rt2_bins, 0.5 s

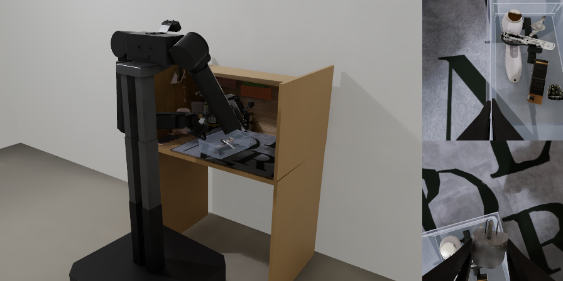R 583 -152 124, 38 -22 -90, -34 -94 9, 40. L 418 -9 73, 62 -4 -79, -7 -100 -1, 1. Base. Camera -1096 -1337 795, 72 61 -34, 65 -76 0

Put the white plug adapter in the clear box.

0 123 153 77 127 149 147 255 128 128 128 128 128 128 255 128 128 128
